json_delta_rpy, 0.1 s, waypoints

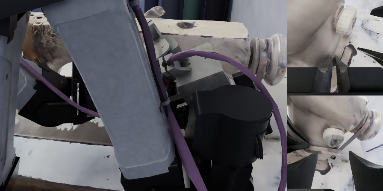R 213 -504 131, 100 -1 0, -1 -87 49, 64. L 257 -452 85, 41 -90 -13, -91 -42 0, 7. Camera -191 -429 421, 82 12 -57, 14 -99 1

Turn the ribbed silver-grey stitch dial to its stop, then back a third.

{"right": {"position": {"x": 0.1, "y": -0.3, "z": -1.1}, "rotation": {"roll": -0.5, "pitch": 0.1, "yaw": -0.1}}, "left": {"position": {"x": -2.0, "y": 5.4, "z": -36.0}, "rotation": {"roll": 4.4, "pitch": 1.8, "yaw": 0.2}, "grip": 0.07}}
